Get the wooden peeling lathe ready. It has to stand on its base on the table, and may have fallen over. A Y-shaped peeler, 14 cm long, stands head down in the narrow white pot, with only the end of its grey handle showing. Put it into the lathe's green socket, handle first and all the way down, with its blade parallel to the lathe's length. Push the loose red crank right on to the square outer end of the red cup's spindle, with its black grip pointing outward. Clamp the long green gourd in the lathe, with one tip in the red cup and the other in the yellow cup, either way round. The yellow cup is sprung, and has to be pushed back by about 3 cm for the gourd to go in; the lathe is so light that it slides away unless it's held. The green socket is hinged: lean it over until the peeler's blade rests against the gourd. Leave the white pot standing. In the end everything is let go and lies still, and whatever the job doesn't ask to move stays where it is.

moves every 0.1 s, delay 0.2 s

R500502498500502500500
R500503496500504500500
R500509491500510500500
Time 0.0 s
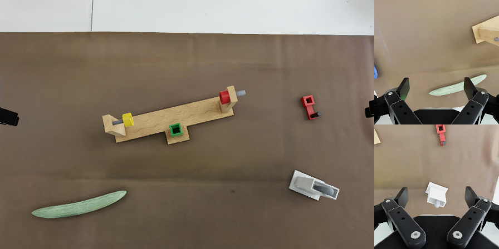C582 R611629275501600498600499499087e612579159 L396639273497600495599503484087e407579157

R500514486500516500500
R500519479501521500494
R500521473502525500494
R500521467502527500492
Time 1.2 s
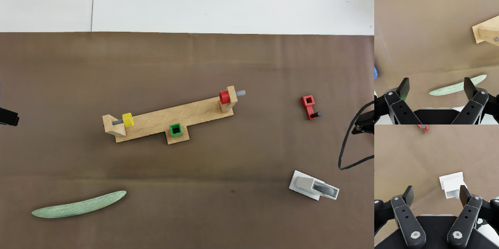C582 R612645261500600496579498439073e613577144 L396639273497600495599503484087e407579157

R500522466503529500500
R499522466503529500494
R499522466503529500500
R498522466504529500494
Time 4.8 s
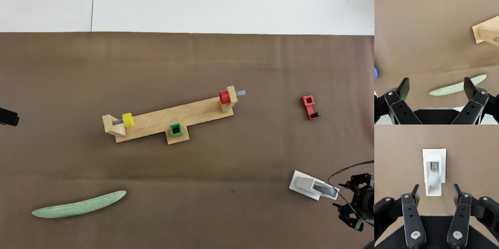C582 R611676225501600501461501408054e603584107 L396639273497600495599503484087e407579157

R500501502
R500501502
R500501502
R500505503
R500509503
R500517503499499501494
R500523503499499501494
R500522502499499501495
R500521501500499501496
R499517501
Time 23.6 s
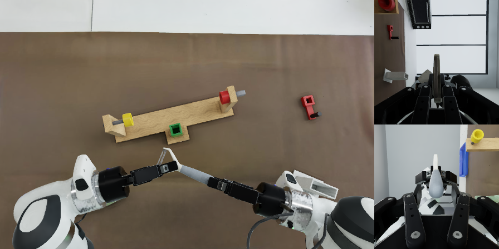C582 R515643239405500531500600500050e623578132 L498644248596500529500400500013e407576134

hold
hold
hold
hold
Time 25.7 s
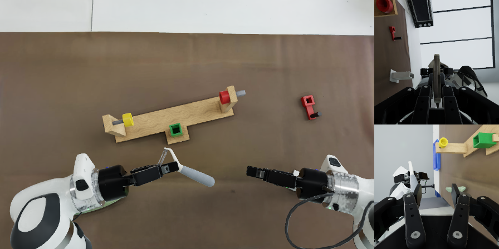C582 R542653245405525521526597499050e626579129 L498644248597505525507401491013e407576134

R530524530493494485500 L499518521515510514490
R528522528494495486500 L499518520514510513490
R529521529494495486500 L499518521514511514490
R530521528494494485500 L498518521515511514490
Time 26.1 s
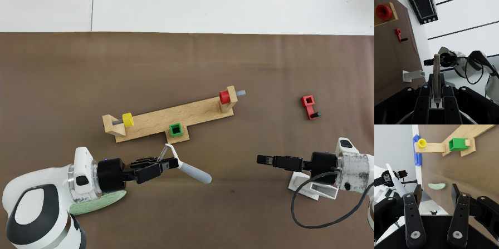C582 R551660252410542513542591498050e621577137 L498645250597513520517404477013e408576137

R529519527494495486500 L498518520514510513490
R530519528494495485500 L497518520514510513490
R531520529493495485500 L497520520515511514490
R529518527493495485500 L497519519514511514490
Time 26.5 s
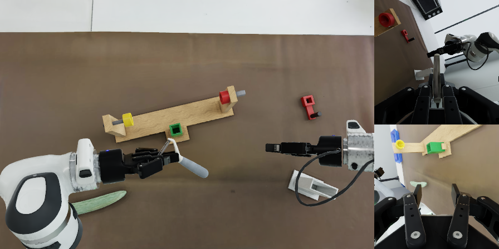C582 R561668259418556506556583498050e617578147 L498647253597521515525411463013e409576141

R529519528494494485500 L497519520514511514490
R530520529494494484500 L497519520515511514490
R528519528494495485500 L497520519514511514490
R530519529494495485500 L497520519514511514490
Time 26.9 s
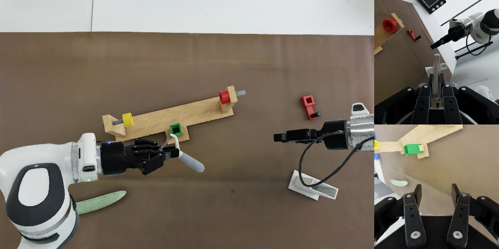C582 R570674266428570498570572500050e613579158 L498649256595530511532420450013e410577144

R531519529494495485500 L497520520514511514490
R530518528494495485500 L497520519514511514490
R530518528494495485500 L497520520514511514490
R530519529494495484500 L497521520515511515490
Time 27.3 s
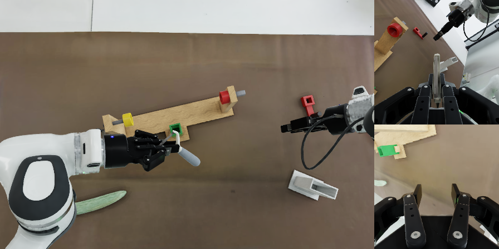C582 R580681274441580491581559502050e609583168 L498650259591540508536431437013e411577147

R528518528495495485500 L497520519514511514490
R529518529495495484500 L497521519514511514490
R531519530495495484500 L496521520514511514490
R529517529495496484500 L496521520513511514490
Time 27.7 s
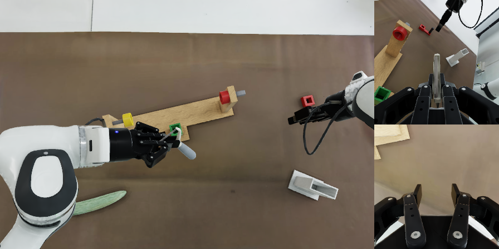C582 R590688281456588484589545506050e606588179 L498652262587549508538445426013e412577149

R530518530495496484500 L496521520514511514490
R531519530495495483500 L496521520514512515490
R529517529496495484500 L497521519513511514490
R529518530496495484500 L497520520514511515490
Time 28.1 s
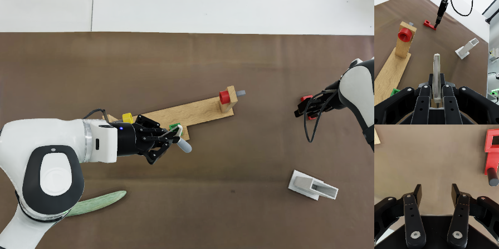C582 R599694288473594478595530511050e603595189 L497655265581557508537459417013e413578151

R530518531496495483500 L497521520514511515490
R528517529496496484500 L497520520513511514490
R527516529496496484500 L497522521515512516490
R525515527496496486500 L497523522516513516490
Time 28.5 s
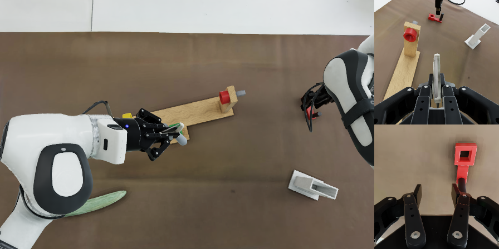C582 R609701295490596474597515517050e601604198 L497657268575565511535475409013e414578153

R518510522497498489500 L497521519513511514490
R510504516499500493500 L498526517510509511490
R503499510500501496500 L497530515507507510490
R499494506 L496533514506507509490
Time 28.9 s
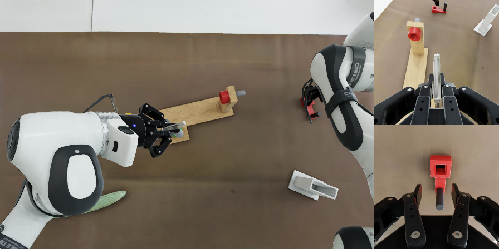C582 R616706301503595470597503522050e600613205 L497659271569571514529490405013e415579154

R497492503 L496530512504506508490
R497492502 L496528510503505506490
R498494501 L495526509502504506490
R498495501 L495525508501504505490
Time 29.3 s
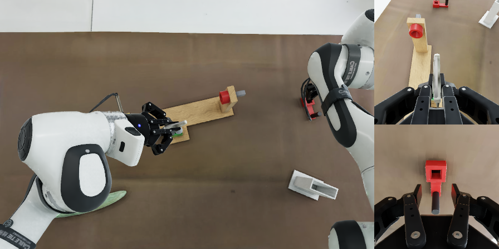C582 R618707303507595470597500523050e600616207 L497663273566574516526498404013e416579156

R498497500 L496525506501504505490
L496526506501503504490
L496526506501503504490
L496523505501503504490
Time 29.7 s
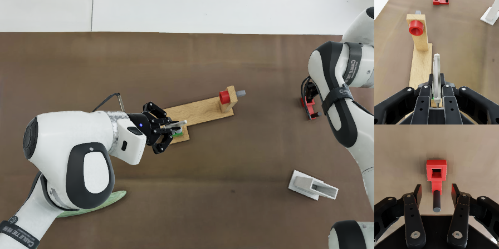C582 R617706303507595470598500521050e600616207 L497666274565574516526499403013e417580158

L496520504500503503490
L496517504500503503490
L496516504500503503490
L496515504500503503490
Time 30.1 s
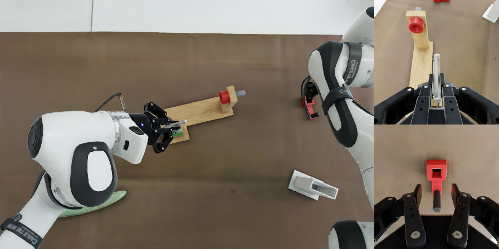C582 R617705303507595470598500521050e600616207 L497668274564575516526499403013e417580159

L496515504500503503490
L496514504500503503490
L496511504500502502490
L496505504
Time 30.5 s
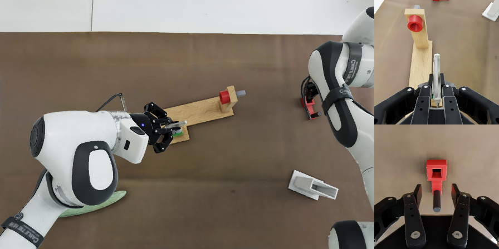C582 R617705303507595470598500521050e600616207 L497670274564575515524499403013e418580160

L497500504
L499496504
L500496502
L501497500
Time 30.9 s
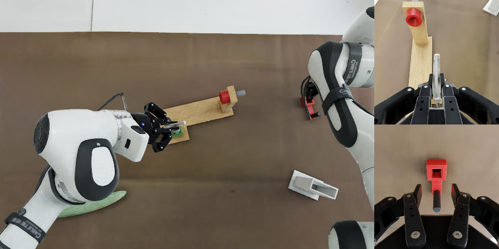C582 R617705303507595470598500521050e600616207 L496673275563576515523500403013e418581161

hold
hold
hold
hold
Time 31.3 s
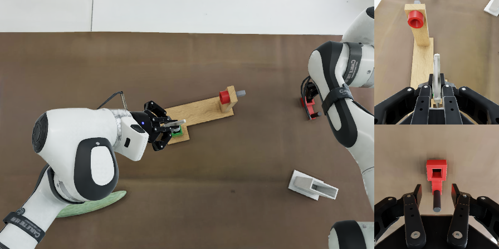C582 R617706303507595470598500521050e600616207 L496672276563576515523500403013e418581161

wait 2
R500505500 L500504499500500501490
R500509500 L500507501500500502490
R501518500 L500514502500500503490
R501526502 L501520502500499503490
R502530504 L502525503
R502532506 L503528504
R502529506 L503529503
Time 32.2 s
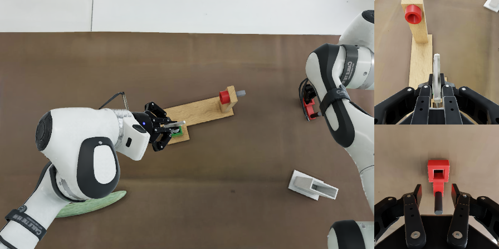C582 R617709302506595469598500521050e599617207 L495676275561578514522500402013e418581163

R502525506 L504528502
R501517506 L504521502
R501512506 L503517501503500499490
R501509506502501502500 L503514500503499498490
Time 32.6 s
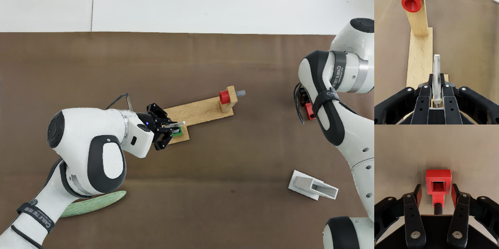C582 R617717302508595468598499522050e599619209 L495684276559579513523499403013e420583167

R501508507502501502500 L503512500503499498490
R501509507502501502500 L503511500503499498490
R501509507503501502500 L503509500503499498490
R501509507503501502500 L503509500503498498490
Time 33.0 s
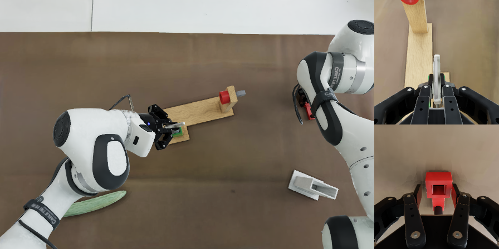C582 R617718302508594468598499522050e599620209 L495688276559580512522499402013e421584169

R500509507503501502500 L503509499503498498490
R500508506 L503510499503498498490
R500508507 L503509499503499498490
R500507507 L502507499503499498490
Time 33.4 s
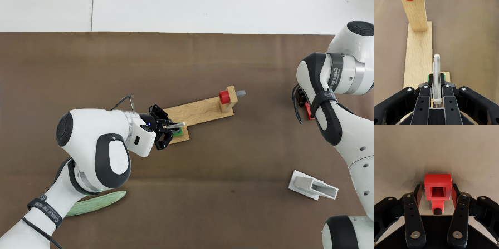C582 R617719302508595469598499522050e599620209 L495690276559580512522499402013e421585170

R500506507 L502504499503499498490
R500506507 L503502499503498498490
R500506507 L503501499503498498490
R500506507 L503501499503498498490
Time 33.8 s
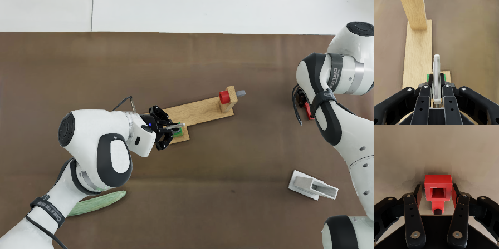C582 R617720302508595469598499522050e599620209 L495692276559580512521499402013e421585171

R500506506 L502501499503499499490
R500506504
R499506503 L500501498
R499506502 L499501497
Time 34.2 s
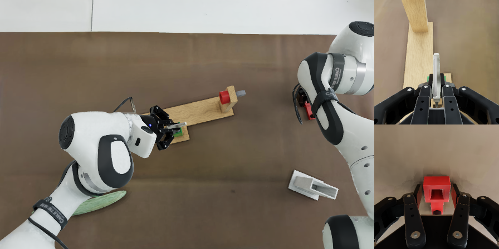C582 R617720303507595470598500521050e599620209 L496692277560578514522500403013e422585171

R499506502 L499501497
R499506502 L499501498
R499506502 L499501498
R499506502 L499501498
R499506502 L499501498
R499506502 L499501498
R499506502 L499501498
R499503502 L499501497
R499500502 L499501497
R499497502 L499501497
R499497502500500501460 L499501497500500500528
R499497502500500500460 L499501498500500500528
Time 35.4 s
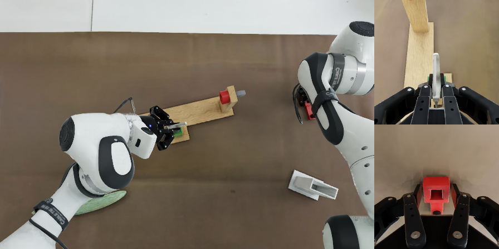C582 R617720303506595470598500521050e599620209 L496692277560578515523501403013e422585170

R498497501500500500460 L499501498500500500528
R499499500500500500463 L500499498499500500519
R499499500500500500463 L501496500499500499506
R499499500500500500463 L501495501
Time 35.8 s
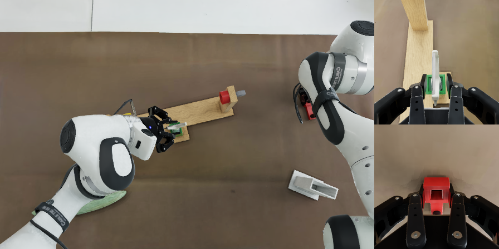C582 R617719304506595471598500521036e599620209 L496693276560579515523502403038e422585170

L501495501
L501495501
L501495501
L501495501
L501496501
L500498500
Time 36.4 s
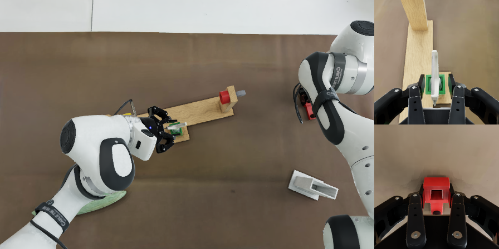C582 R617719304506595471598500521036e599620209 L496693276560579515523502403041e422585170

hold
hold
hold
hold
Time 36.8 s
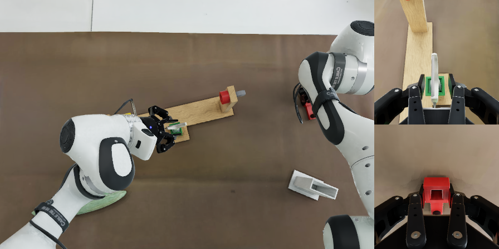C582 R617719304506595471598500521036e599620209 L496692276561578515522501403041e422585170

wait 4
R499491500 L499497500
R499483500 L497494499
R498468500500499502490 L491486498
R497454498501498503490 L485479496
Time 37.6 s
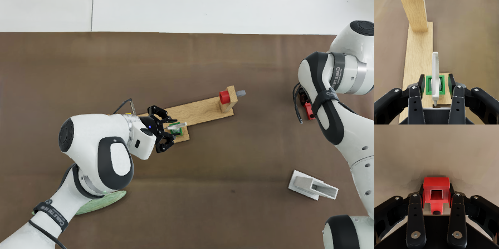C582 R617719304506595471598500521036e599620209 L496692276561578515523501403041e421585170

R491454496503494508490 L478470494
R487459495506489512490 L473465492
R482470492508486516490 L464466490500500503505
R480481490509484518490 L458470489500501505505
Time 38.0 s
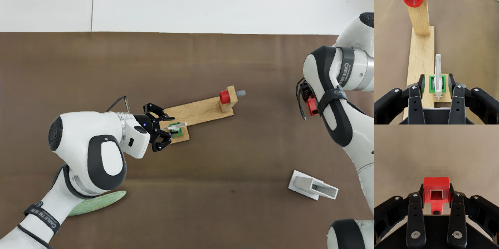C582 R615711306505596474597501522036e600617208 L494687277562577515523500403041e420584168

R486489488507488515490 L463481489500501505505
R488492488506488514490 L460488492500501506511
R488492489507488514490 L457492495499501506510
R487491491508488514490 L455494497499501506510
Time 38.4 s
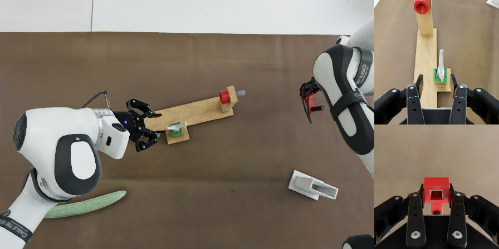C582 R609704307493598482592513536036e601609202 L484674277563576515524500403046e416580160

R486490491508488514490 L451493499499500506512
R486489490508488514490 L449492500499500507512
R486488490508488514490 L449491501499501507512
R484487491510486516490 L448494502499501507507
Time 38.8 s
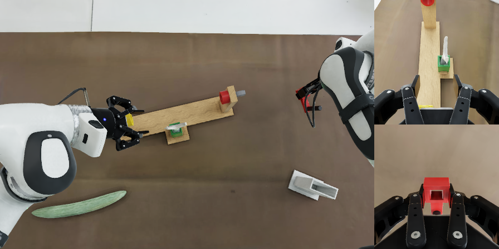C582 R604702307482598488586522547036e603605199 L472671277561578515524500403062e413579157

R482486491511484517490 L448497503500501506506
R488489491509488513490 L463501503500502505506
R487488491509488514490 L471511501500502505500
R485487492510486515490 L476519499501503505500
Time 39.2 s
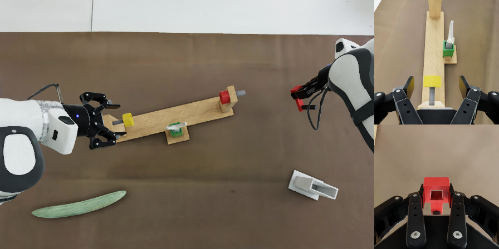C582 R597700307468595493575529560036e606602197 L458668278559579514525499403074e410578155

R481486492512484518490 L479529498501503505500
R480485493513483519490 L478538496501503505500
R480485492514483519490 L480540497501503505495
R480485492514483519490 L483538499501502504495
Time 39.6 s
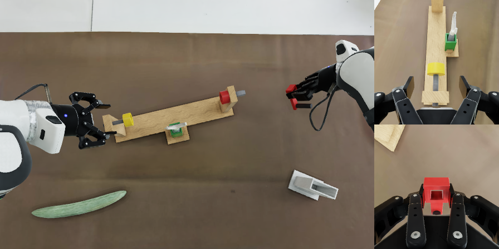C582 R591697307454589497561534572036e608600195 L452669278558580514525499403074e409578155

R479484491513483519490 L489529502502502504495
R479483490513482519490 L493521504502502503500
R479483490513482520490 L496515505502501502500
R479484492513482520490 L496512505502501502500
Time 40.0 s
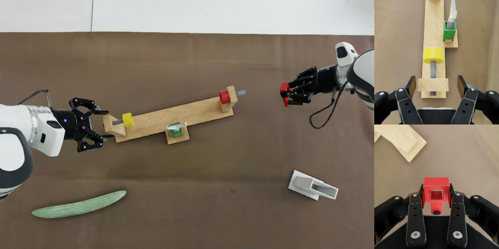C582 R583694307439579500542533584036e611600195 L448677276557581512524498403069e409579156

R479486493513482520490 L496511505503501502500
R479488495513482520490 L496511505503501502500
R479489498513482520490 L497511504
R480489501513482520490 L499508503
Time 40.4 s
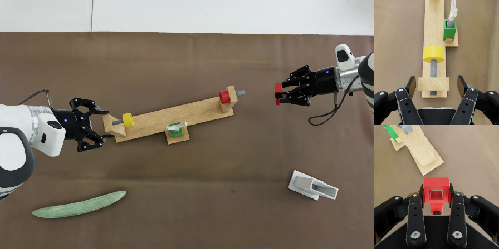C582 R575688305425566497521528594036e614600196 L448678276557581513524499403069e409579157

R480488504513482520490 L500505502
R480488505513482521490 L502501501
R481488505514482521490 L502498501
R481488505514482521490 L503497500
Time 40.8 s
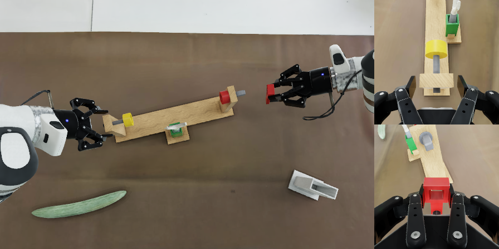C582 R567685303415551491500519598036e617604199 L446680277556582513523500403069e409579158

R482491504511485518490 L503497500
R483493504509489514490 L502497500
R486495503507492510490 L501498500
R490495502505494507490 L501498500
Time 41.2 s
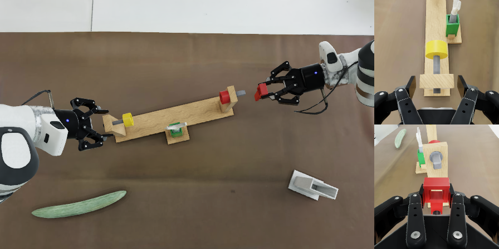C582 R560682303409537482483506598036e619611205 L447681277556582514523500403069e409579158

R493495500504496505490 L500498500
R495496500503497504490 L500498500
R495497499502498503490 L500498500
R495498498502498503490 L500498500
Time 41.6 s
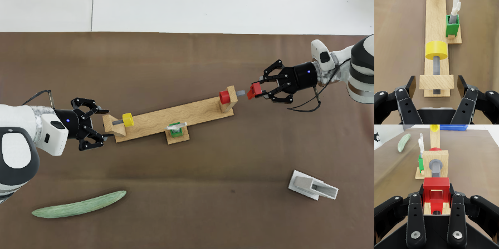C582 R555681304408533479478502598036e619615207 L447680277556582514523500403069e409579158

R494499498501499502490 L500498500
R495500498 L500498500
R497501499 L500498500500500500460
L500498499499500500460
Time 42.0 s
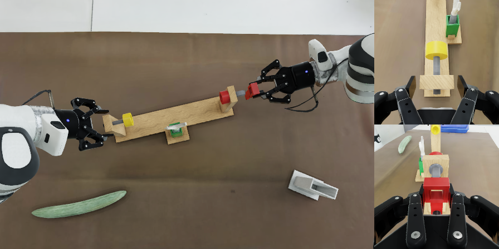C582 R553680303408531478477501597036e618615207 L447680277556582514523501403069e409579158

R501502500 L500499499499500500460
R502502500 L500499499499500500460
R502502500 L500499499499500500460
R502502500 L500499499499500500460
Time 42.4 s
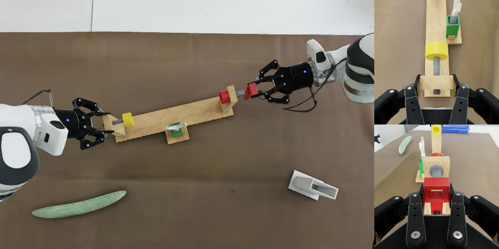C582 R552680303408531478477501597036e618615207 L447680278556582514523501403051e409579158

R502502500 L500499499499500500460
R502502500
R503502500
R503501500
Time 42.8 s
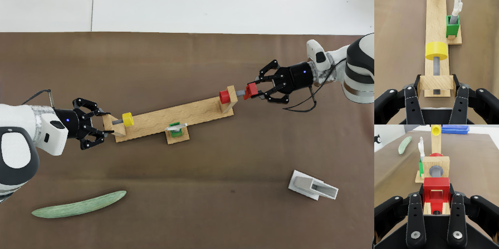C582 R552680303408531478477500597036e618615207 L447680278556582514523501403051e409579158

R502500499
hold
hold
hold
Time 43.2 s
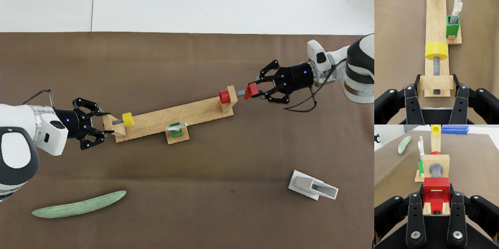C582 R553681303407531478477500597036e618615207 L447680277556582514523501403051e409579158

hold
hold
hold
hold
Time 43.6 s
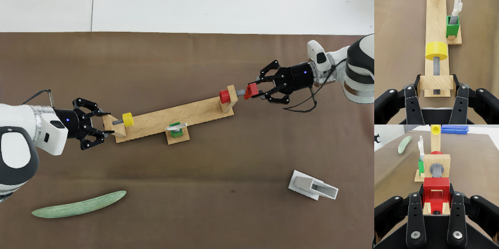C582 R553681303407531478477500597036e618615207 L447680277556582513523500403051e409579158

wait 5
L499501499
R498498499 L499501499
R497498499501499500490 L499502499
R494499498 L499501499
R492499498
R490500497
R489500498
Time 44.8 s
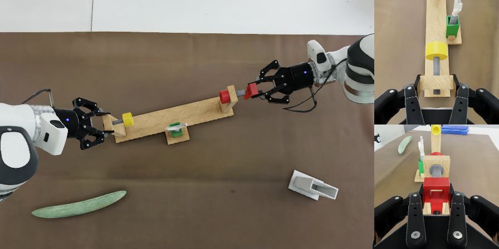C582 R552680303407531478476499597036e618615207 L447680277556582513523500403051e409579158

R489500498
R490501499
R489501500
R488502500
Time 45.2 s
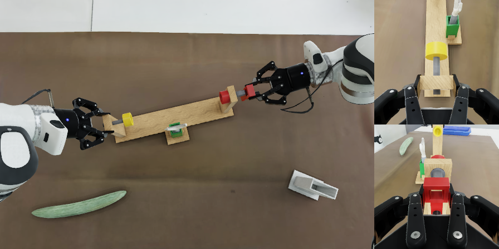C582 R550680301408530477475499597036e617614207 L447680277556582513523500403051e409579158

R485502500
R482501500
R483500500
R483499499 L502500501
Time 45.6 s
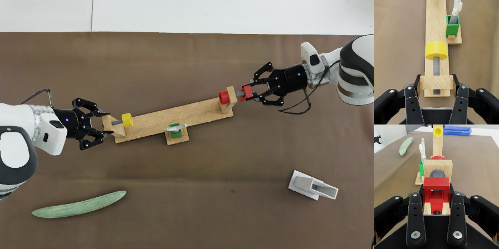C582 R548680301408530477475500597036e616614206 L447680277556582513523500403051e409579158

R485499500 L502500501
R487499500 L502500501
R490499501 L502500501
R490499501 L502500501
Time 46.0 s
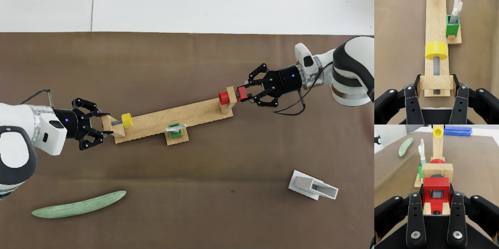C582 R544681300408530476475500597036e615613206 L447680277556582512523500403051e409579158

R489499501 L502500501
R490499501 L502500501
R492499502 L502500501
R494499503 L502500501
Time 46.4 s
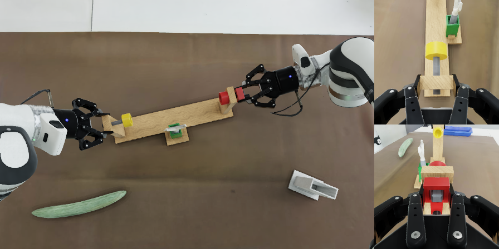C582 R542681299408530476475500597036e614612206 L447680277556582512523500403051e409579158

R496499503
R496499503
R496499503
R496499503
R496499502
